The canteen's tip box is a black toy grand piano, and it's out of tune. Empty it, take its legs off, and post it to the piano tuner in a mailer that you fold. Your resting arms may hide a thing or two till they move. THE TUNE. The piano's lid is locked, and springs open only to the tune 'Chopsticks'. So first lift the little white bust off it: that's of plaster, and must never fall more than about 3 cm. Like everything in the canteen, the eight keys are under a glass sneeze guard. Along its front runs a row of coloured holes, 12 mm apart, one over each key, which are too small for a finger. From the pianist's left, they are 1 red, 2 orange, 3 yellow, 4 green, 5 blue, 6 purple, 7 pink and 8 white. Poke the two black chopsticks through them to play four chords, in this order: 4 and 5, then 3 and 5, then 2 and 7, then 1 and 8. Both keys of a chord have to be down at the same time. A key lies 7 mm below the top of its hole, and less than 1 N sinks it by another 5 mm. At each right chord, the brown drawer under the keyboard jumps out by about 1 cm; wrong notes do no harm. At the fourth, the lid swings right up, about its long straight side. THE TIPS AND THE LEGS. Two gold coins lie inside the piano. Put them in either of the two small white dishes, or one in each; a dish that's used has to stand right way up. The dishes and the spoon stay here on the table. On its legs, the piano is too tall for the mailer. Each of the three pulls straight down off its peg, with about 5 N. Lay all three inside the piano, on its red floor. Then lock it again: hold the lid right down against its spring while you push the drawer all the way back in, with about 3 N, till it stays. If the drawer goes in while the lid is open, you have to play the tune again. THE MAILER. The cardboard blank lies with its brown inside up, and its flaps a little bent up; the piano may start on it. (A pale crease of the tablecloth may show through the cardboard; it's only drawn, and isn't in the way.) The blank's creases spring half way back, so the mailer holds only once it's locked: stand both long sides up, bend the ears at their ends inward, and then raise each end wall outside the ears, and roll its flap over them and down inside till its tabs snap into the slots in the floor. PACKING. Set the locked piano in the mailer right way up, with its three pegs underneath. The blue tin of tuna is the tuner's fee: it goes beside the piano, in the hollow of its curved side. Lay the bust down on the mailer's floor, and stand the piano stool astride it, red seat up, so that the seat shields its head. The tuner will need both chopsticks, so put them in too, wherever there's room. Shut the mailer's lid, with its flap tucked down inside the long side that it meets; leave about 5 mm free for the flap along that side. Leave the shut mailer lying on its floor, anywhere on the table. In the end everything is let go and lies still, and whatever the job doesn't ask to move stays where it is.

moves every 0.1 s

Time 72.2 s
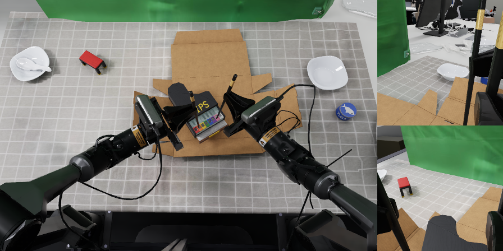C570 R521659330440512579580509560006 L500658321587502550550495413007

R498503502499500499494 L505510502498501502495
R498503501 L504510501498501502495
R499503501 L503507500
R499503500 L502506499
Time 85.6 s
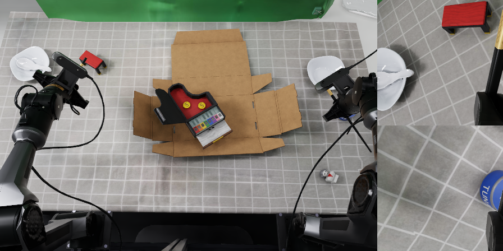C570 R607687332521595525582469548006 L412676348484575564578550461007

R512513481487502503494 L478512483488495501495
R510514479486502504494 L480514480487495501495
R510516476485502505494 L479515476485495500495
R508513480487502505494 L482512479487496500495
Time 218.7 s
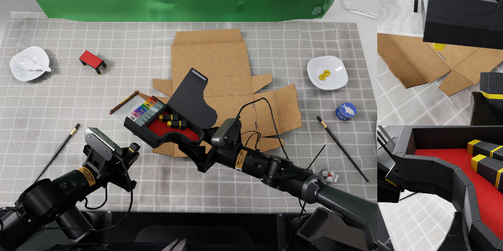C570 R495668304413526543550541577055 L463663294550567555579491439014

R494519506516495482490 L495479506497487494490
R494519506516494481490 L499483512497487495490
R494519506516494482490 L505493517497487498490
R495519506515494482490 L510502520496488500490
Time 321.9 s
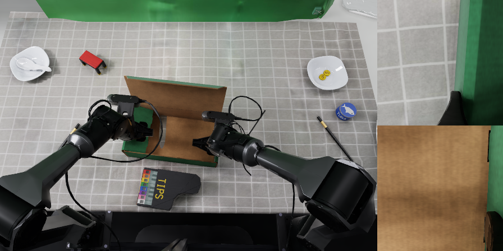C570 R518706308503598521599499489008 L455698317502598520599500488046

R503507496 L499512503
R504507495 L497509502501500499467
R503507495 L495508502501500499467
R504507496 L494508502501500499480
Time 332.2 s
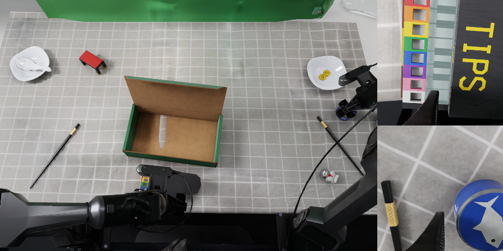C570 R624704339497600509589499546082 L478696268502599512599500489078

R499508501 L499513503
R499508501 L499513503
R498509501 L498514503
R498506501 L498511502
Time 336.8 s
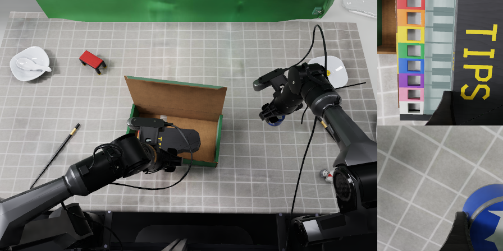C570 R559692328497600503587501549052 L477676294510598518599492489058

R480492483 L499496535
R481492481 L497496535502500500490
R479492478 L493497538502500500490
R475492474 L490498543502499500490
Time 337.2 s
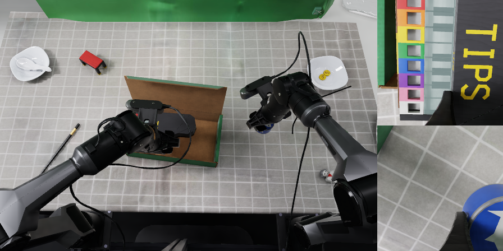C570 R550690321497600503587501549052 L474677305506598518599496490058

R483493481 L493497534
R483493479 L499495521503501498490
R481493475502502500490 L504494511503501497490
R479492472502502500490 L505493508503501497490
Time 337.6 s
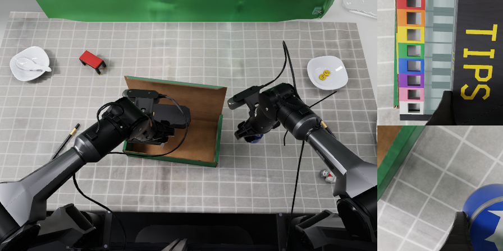C570 R543689315497600504587501550052 L472678310504598517599498490058

R486493480502502500490 L506493507503500496490
R489494484502503501490 L506494506503500496490
R492494485502503501490 L506494506502501496490
R493494485502503501490 L506494506502501496490
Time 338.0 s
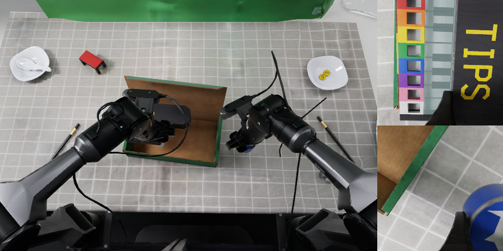C570 R537688308497600504587501549052 L472678310504598517599498490058

R494494487502502501490 L506494506503500496490
R495495490502502500490 L506494507503500496490
R497495492502502500490 L506494507503500497490
R498496493502502500490 L506494506503500497490
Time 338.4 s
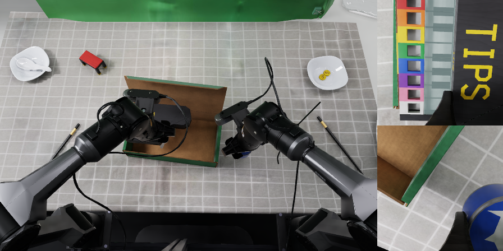C570 R534688303496600505587501549052 L472678310504598517599498489058

R498496494502502501490 L506493506503500496490
R498495494502502501490 L505493507503500496490
R498495495502502501490 L505493507503500496490
R500496498502502501490 L506493507503500496490
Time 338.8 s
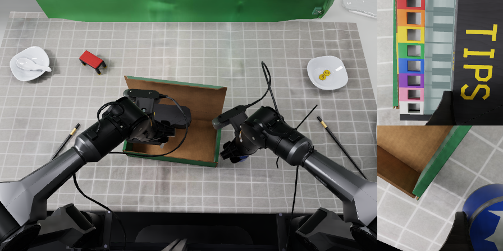C570 R533688301496600505587501549052 L472678310504598517599498489058

R502496500502502501490 L506493506503500496490
R502496501 L506493506503500496490
R502496502502502501490 L506493506503500496490
R502496502 L506493506503500496490
R502496502 L506493507503500496490
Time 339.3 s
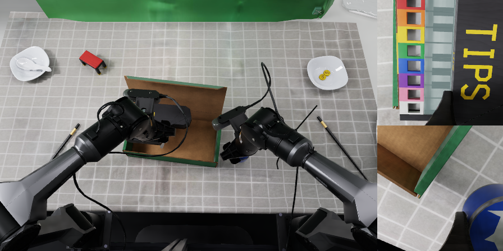C570 R532688300496600505587501549052 L472678310504598517599498489058

R502496502 L505494506503500497490
R502496502 L504495505502500497490
R502497502 L503496504
R501498502 L503496504
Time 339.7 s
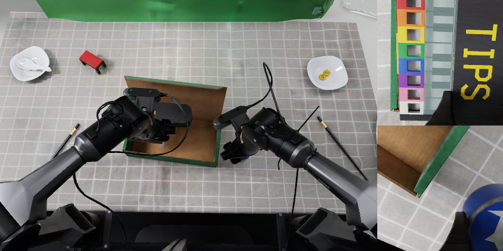C570 R533687300496600506588501548052 L473677311506598518599496489058

L502497504
L502497503
L502497503
L502497503
L502497503
L502497503
L502497503
L501498503
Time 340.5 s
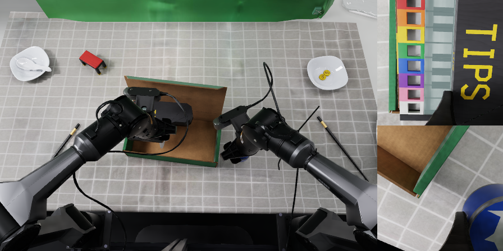C570 R533687300496600506588501548052 L473677311507598519599495489058

L501498502
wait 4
L500509497498501503490
L499519495496503505490
L499528495496502505490
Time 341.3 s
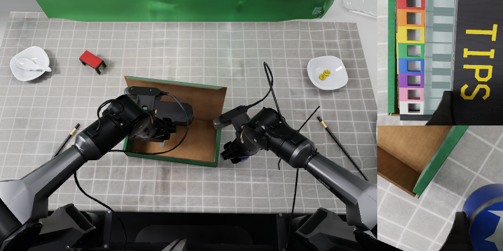C570 R533687301496600507588501548052 L473677312507598518599495489058

L499536495496502505490
L499538496497501504490
L500536497497501504490
L499527498498501503490
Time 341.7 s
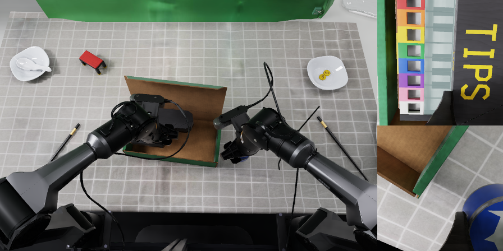C570 R533687301496600507588501548052 L473688311504599515599498488058

L499523498498500503490
L498521497499500503490
L497521497499500503490
L497520496499501503490
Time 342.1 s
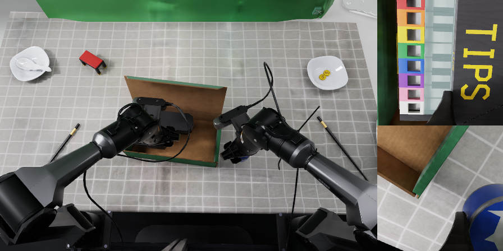C570 R533687301496600507588501548052 L473694311503599514599499488058

L497515497498501503490
L497513497499501503490
L497513496499501503490
L497513496
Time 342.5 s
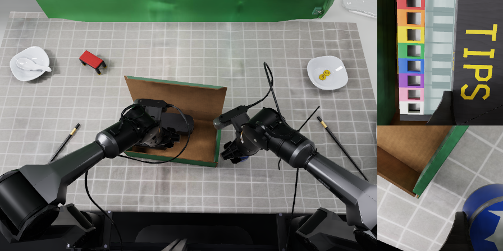C570 R533687301496600507588501548052 L474696311503599514599499488058

L496514496499500503490
L497515496499500503490
L497512496499501503490
L497509495498501503490
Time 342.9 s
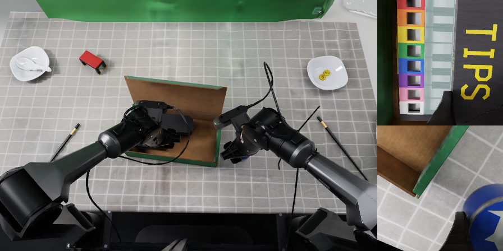C570 R533687301496600507588501548052 L474699312503599514599499488058

L496507495498501503490
L496506495499501503490
L496506495
L496506495
L496506495
L496506495
L496506496
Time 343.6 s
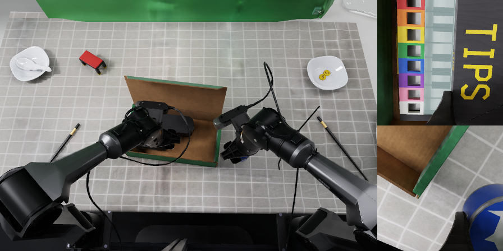C570 R533687301496600507588501548052 L474699311502599515599500487058

L496505496
L496505497
L496505497
L496505497
L496505497
L496505497
L496505497
L497505497
L497504497
L497504497
L497504497
L497504497
L497504497
L497504497
L498504497
L498503497
L498503497
L498503497
L498503497
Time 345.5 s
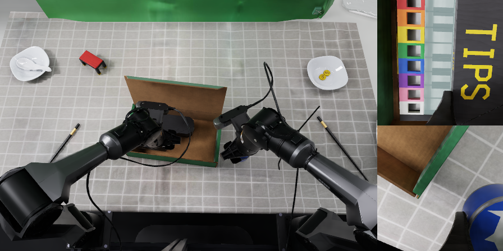C570 R533687301496600507588501548052 L474699311502599515599500487058

L498503497498499500514
L498503497498499500514
L498502498498500500510
L501498501
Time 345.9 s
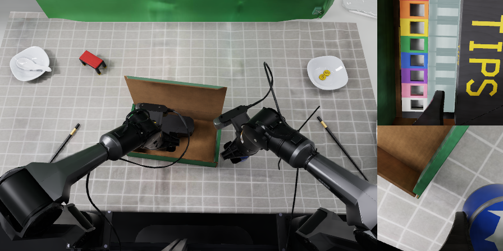C570 R533687301496600507588501548052 L473700310501599514599501486070

L501498502
L501498502
L501488501
L501478500
L501469499
L503462500
R487499502 L490468503500500500500
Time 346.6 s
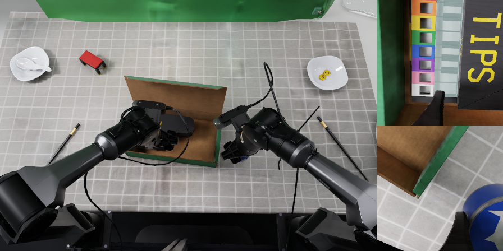C570 R533686301495600507588501548052 L471694310499599513599503487070

R475497504500498500490 L475477505499500502500
R465497505 L464483507499501504500
R475501501 L474487506
R475503500498499499490 L473490506499502502500
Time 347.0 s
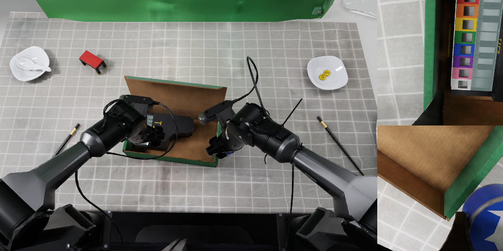C570 R523684304492599510587502549052 L463691311495599511599506487070

R472504500498499499490 L468490509498503503500
R465503502 L460490512498504503500
R474504500499499499490 L471490509499504502500
R475505500 L472490511499504500530
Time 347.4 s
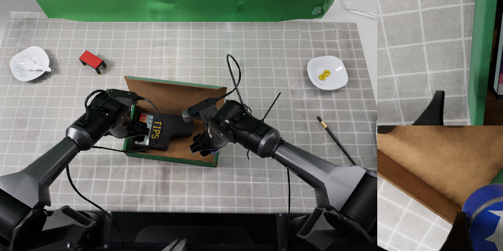C570 R512684305491599510587503550052 L450690314491599508598510484077

R472506501499500499490 L469490514499505500530
R465506503499500500490 L463490518498506499517
R475507501 L476489514499505499500
R475509501499501499490 L479489520500506497500
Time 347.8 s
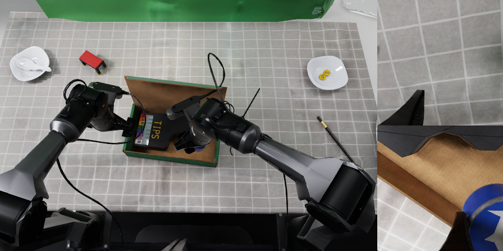C570 R503684307490599511587504550052 L439689319490599506597511479100

R472512502500502499490 L478490525500506495500
R466514503500502500490 L473489531500507494500
R476512501 L482490524501506495500
R487509500 L485490527503507494500
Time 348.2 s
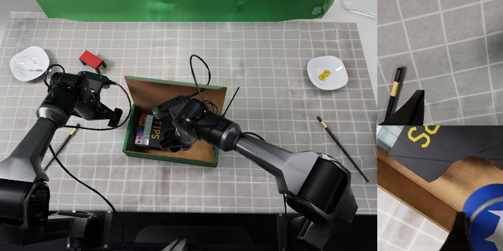C570 R494687309489599511588504548052 L431689326494600505596507473100

R496506499 L485490533504507494500
R498505498 L482490540505508493500
R499505498 L488490531504506494500
R499504498 L489491532506506494500
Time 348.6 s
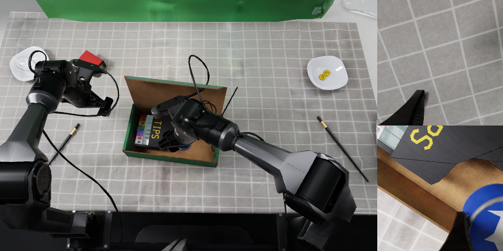C570 R493687309489599511588504548052 L425689336500600507594502467100

R499505499 L489491537507507494500
R499505499 L486491544509508493500
R499504498 L491490534507506494500
R499505498 L491491535508506495500
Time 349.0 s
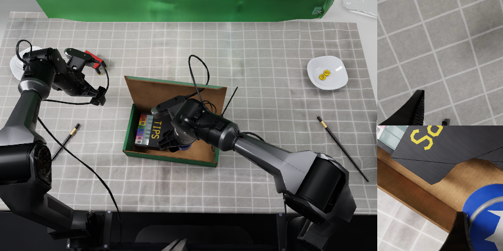C570 R493687309489599511588504548052 L420689346506599511592499461100

R499505498 L491491540510506495500
R499505499 L488492547512507494500
R499505499 L492491536510506495500
R499505499 L492491537511506496500
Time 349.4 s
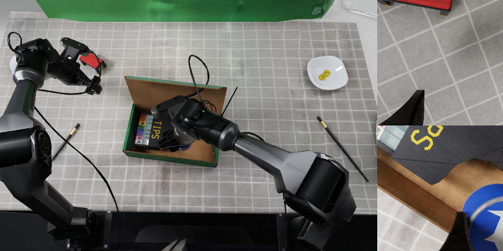C570 R493687309489599511588504548052 L417691356512598517590497456100

R499505498 L491492542512506496500
R499505498 L490492546513506495500
R500504498 L492492537511505496500
R500503498 L495492532510504497500
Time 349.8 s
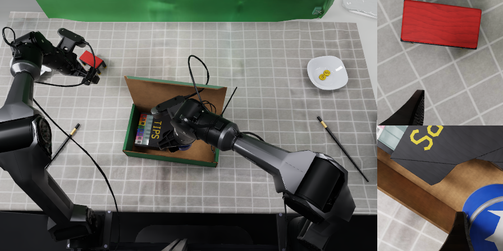C570 R493688309489599511588504548052 L414693366516596523587497451100

R500503498 L497492530510504497500
R500503498 L497492529510503498500
R500503498 L497491526509503498500
R500503499 L498490523508502498500
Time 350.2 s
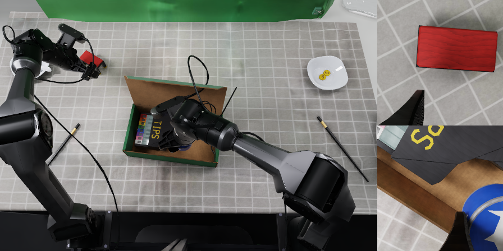C570 R493688309489599511588504548052 L412695373519594528585498448100

R500503499 L499489520508502498500
R500502499 L499488518507502498500
L498488518507502498500
L498488518507501499500
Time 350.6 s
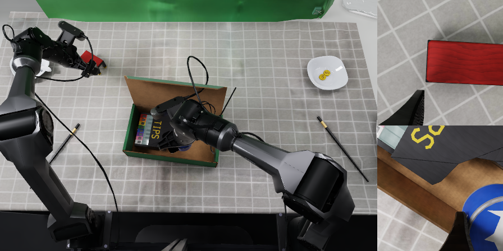C570 R493688309490599511588504548052 L412696376521593530585498447100

L499488517507501499500
L499487514506501499500
L500486511506501499500
L500486509505501499500
